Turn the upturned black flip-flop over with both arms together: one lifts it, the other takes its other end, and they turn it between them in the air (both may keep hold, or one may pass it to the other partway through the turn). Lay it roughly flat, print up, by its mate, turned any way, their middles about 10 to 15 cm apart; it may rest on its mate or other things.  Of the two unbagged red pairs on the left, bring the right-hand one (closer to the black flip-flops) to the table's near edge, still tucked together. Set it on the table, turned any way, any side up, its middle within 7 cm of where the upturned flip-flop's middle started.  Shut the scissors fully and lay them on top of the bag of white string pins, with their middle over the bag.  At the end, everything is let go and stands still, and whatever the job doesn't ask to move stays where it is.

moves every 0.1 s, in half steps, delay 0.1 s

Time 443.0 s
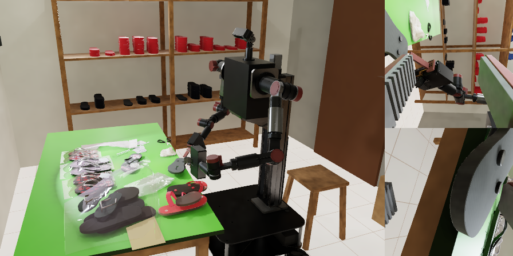C520 R493721703451547426471412463065e559679823 L497680642461505592501400506042e593658585

R493496495486490508493 L496498509509506499500
R494500498491492507500 L497498507507504498500
R495498496486490508492 L497498507507504498500
R496496494481488510493 L498500506505504498500
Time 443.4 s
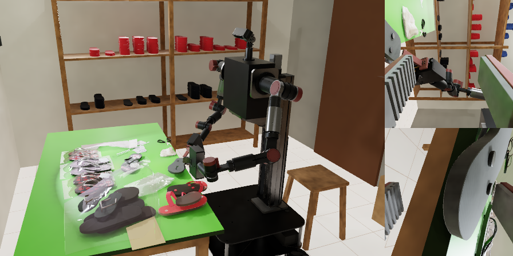C520 R493720702455537419478407470055e551679828 L496680644464501593500400501042e590659587

R493498497486490510500 L496498505
R495496496486490508492
R495496496485490507492
R494498498486490510500
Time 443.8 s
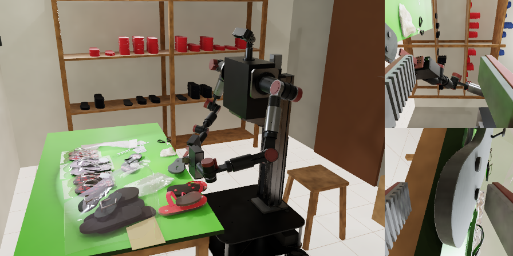C520 R492720701459524412486403480045e543678831 L496680644465500594500400500042e588659588

R496498499491494507500
R497496497490494505493
R497496497485490507493
R495496496484488509500
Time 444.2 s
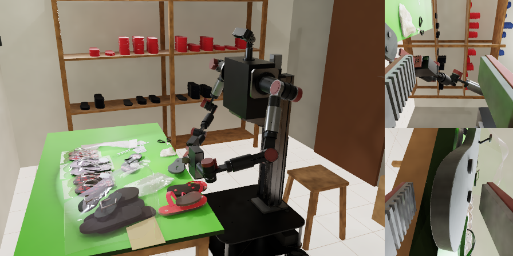C520 R491719700464513408492401489039e537677831 L496680644465500594500400500042e588659588

R497494497483488511493
R497492497483490511493
R498494495486490510500
R498496495484488509500
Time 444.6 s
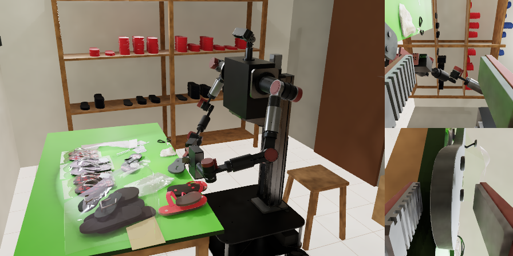C520 R490718700470500405499400500033e532677827 L496680644465500594500400500042e588659588

R498498495481488510500e497506456
R500498496486492508500e508508460
R501498496492494505500
R501500498497496503490
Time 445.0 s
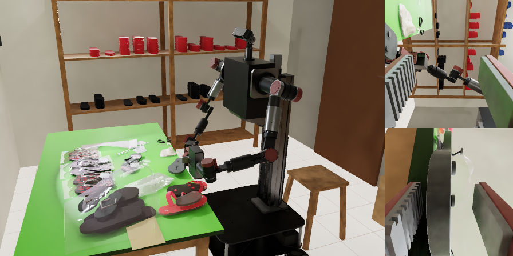C520 R490718699477489403504401510032e530678821 L496680644465500594500400500042e588659588

R501500498500498500490
R500498500500500500482
R500500500500500500483
R500500500500500500487
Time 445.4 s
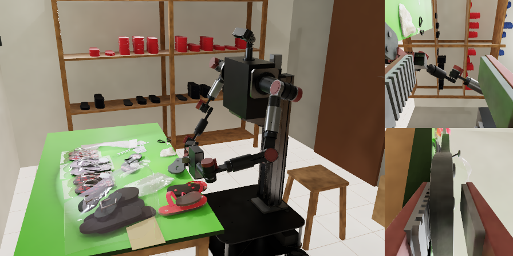C520 R490717699478488403504401511009e530678820 L496680644465500594500400500042e588659588

R498500499500500500491
hold
hold
hold
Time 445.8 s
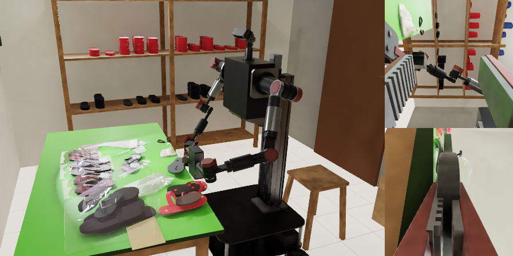C520 R490718699478489403504401511004e530678820 L496680644465500594500400500042e588659588

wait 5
R502496501
R502494501
R499488502
R499482502
R502476501e517500517
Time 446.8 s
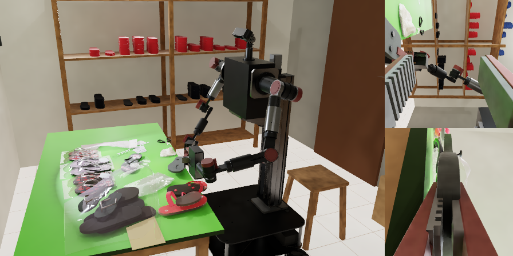C520 R490715699478488403504401511004e530678822 L496680644465500594500400500042e588659588

R502474501e519500518
R501484503
R501484503
R502476501
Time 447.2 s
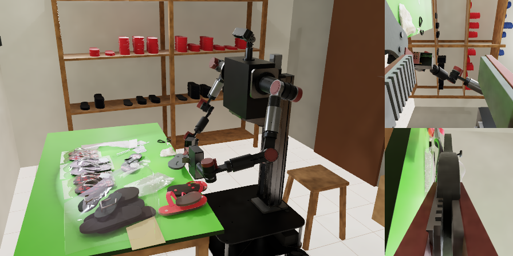C520 R490710699478488403504401511004e532678825 L496680644465500594500400500042e588659588

R502484501
R501484503
R502476501
R502484501
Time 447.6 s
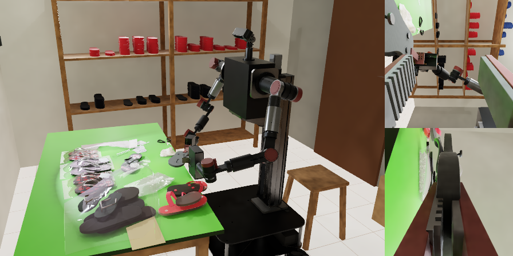C520 R491706699478488403505401511004e531677828 L496680644465500594500400500042e588659588

R497484501
R496476500502496501497
R493474502502490501497
R486476503503486499497
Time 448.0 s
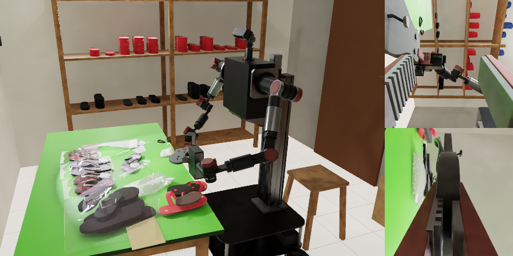C520 R490702699481489402503401511004e528675831 L496680644465500594500400500042e588659588

R482478502503484499497
R482478502504484501497e457482507
R489486500501490503497e484494503
R487486500501490503497
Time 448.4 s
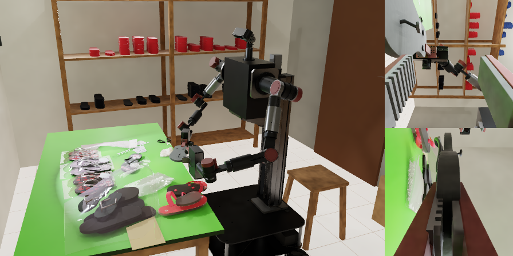C520 R487697700491491401502400509004e518672834 L496680644465500594500400500042e588659588

R485482501503486499497
R489484502502490501497
R489486502504490501497
R487482501504486500497e477488498
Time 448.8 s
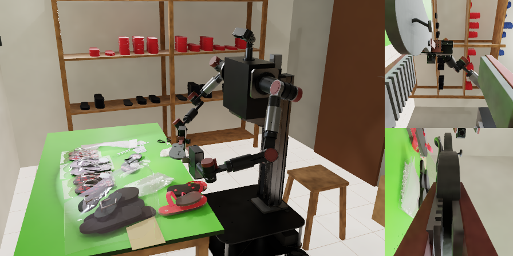C520 R486695700501493400500400507004e512669834 L496680644465500594500400500042e588659588

R487484501502490501497e496500494
R489486500501490503497
R487482501502486501497
R487486500502490501497
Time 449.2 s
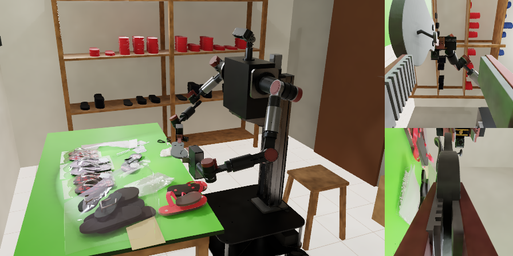C520 R483691700510494401500400506004e508667833 L496680644465500594500400500042e588659588

R487486501502490501497
R487482501503486499497e485494484
R489484500502490501497e501504485
R491486501502490501497
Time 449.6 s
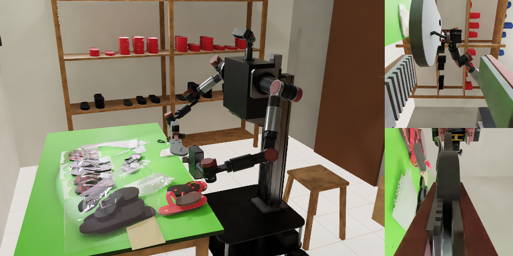C520 R479688700517496402500400504004e503664831 L496680644465500594500400500042e588659588

R489482502503484499497
R487484500502490501497
R487484500502490501497e490498481
R487482501503486499497e485494471
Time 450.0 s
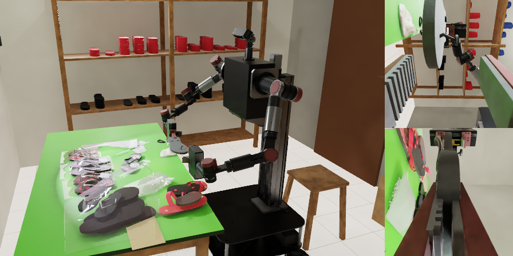C520 R479685701527498404498400502004e499662828 L496680644465500594500400500042e588659588

R490486498500490500497
R492486499500492500497
R489484500502488501497
R491486501502490501497
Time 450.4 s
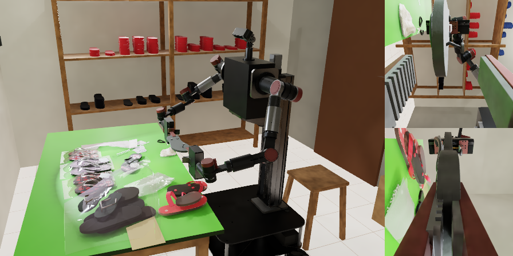C520 R476682701534499406498400501004e496661824 L496680644465500594500400500042e588659588

R494490500e497500484
R498496499e506506489
hold
hold
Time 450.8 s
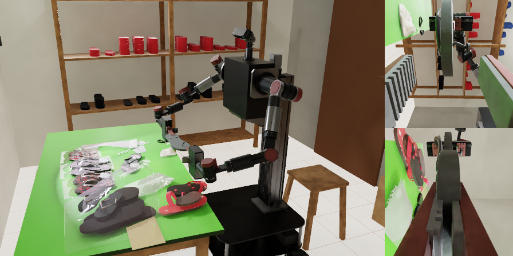C520 R475681701536499407498400500004e495660822 L496680644465500594500400500042e588659588

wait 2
L490502526e493506512
L472500575e482516532
L470496587e479516533
L485496546e487508519
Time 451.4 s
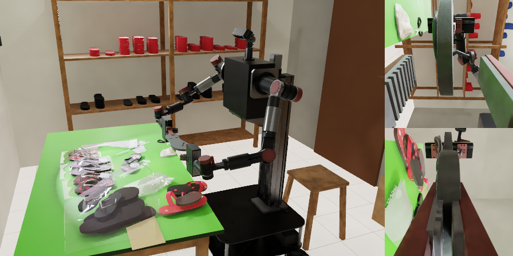C520 R475681701536499407498400500004e495660822 L491680656465500594500400500042e586660591

L496500509
hold
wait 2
L500500500502500501494
L500500500502500501494
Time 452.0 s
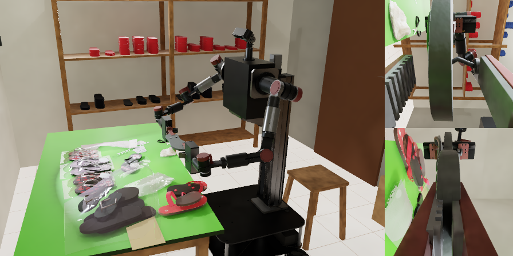C520 R475681701536499407498400500004e495660822 L491680657465500594500400500039e585661593

L500500500500500500488
L500498500500500500488
L500500500500500500488
L500500500500500500488
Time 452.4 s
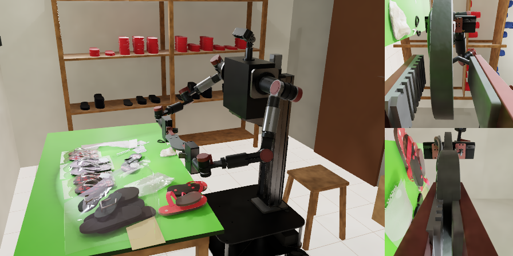C520 R475681701536499407498400500004e495660822 L491680657465500594500400500024e585661593

L500500500500500500488
L500500500500500500489
L500500500500500500491
L500500500500500500493
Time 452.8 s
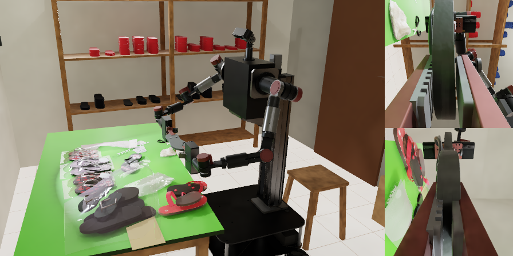C520 R475681701536499407498400500004e495660822 L491680657465500594500400500008e585661593

L500500500500500500495
hold
hold
hold
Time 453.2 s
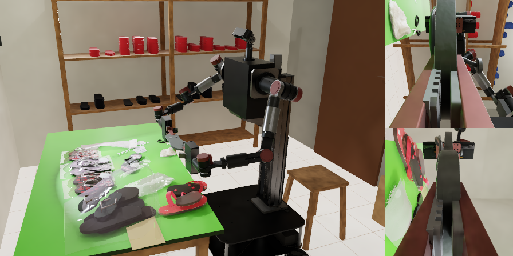C520 R475681701536499407498400501004e495660821 L491680657465499594499400499004e585662593

L500500500500500500504
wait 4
R500500500494498517497 L500500500493500519500
R500500500487498534497 L500500500487500536500
R500500500479500556497 L500500500479500556500
R500500500473500573497 L500500500473500573500
R500500500469500582497 L500500500469500582500
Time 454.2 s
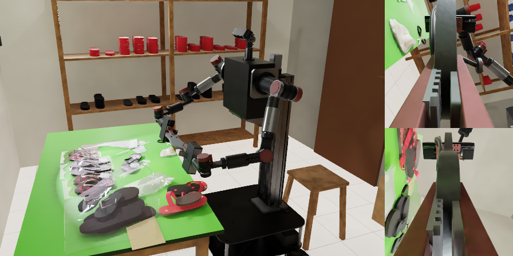C520 R475680700537500407539409516004e496661820 L491680657465500594539409514004e585663596

R500500500466500590497 L500500500466500590500
R500500500466500590497 L502500501466500592500
R500500500466500590497 L502500501466500592500
R500500500466500590497 L500500500466500592500
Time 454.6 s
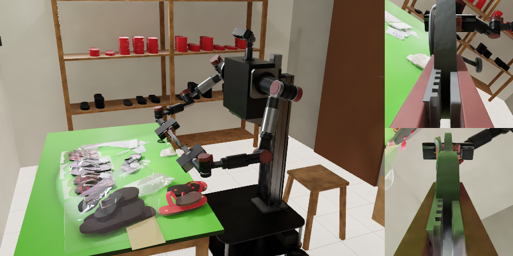C520 R475680700537501407586462534004e498663819 L492680657466500594587462532004e585665600

R500500500466500592497 L499500502466500590500
R500500500466500592497e499500502 L499500502466500590500
R500500500466500590497e499498504 L502500501466500590500
R500500500466500590497 L502500501466500592500
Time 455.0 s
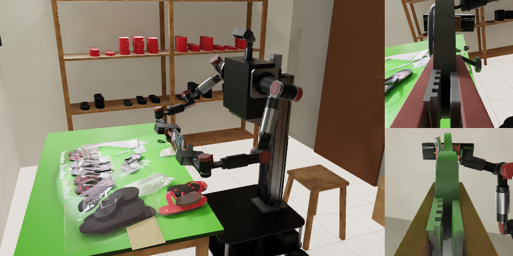C520 R476680701536502407587536534004e499664818 L492680657466501594588536531004e584667604

R500500500466500590497 L499498502466500592500
R500500500468500586497 L501498503466502585500
R500500500469500582497 L502500501467500582500
R500500500476500564497 L500500500475500566500
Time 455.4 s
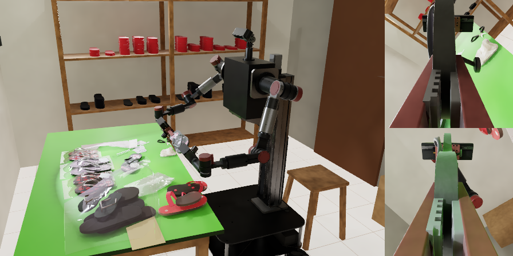C520 R476680701535502406542589518004e501665816 L492680657465502594544589514004e583668610

R500500500482500547497 L499500502482500549500
R498498499491500524497 L501500503491502524500
R497506501495502507497e538520455 L500504504500502506500
Re515506482 L500502500501502503526
